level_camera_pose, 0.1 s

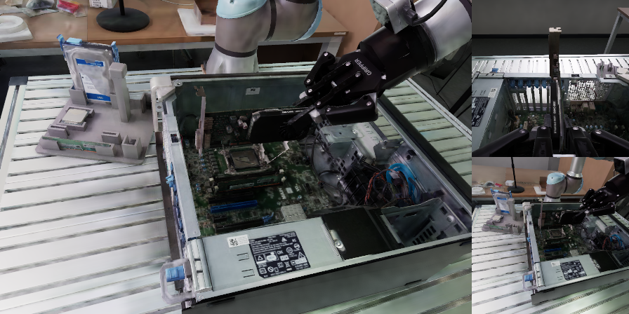R 120 263 337, -73 65 -20, -26 0 97, 16. Camera 512, 9 72 68, 99 -13 0
R530566334427565480474500597016

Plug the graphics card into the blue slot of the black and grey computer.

R530578334427565478474504597000
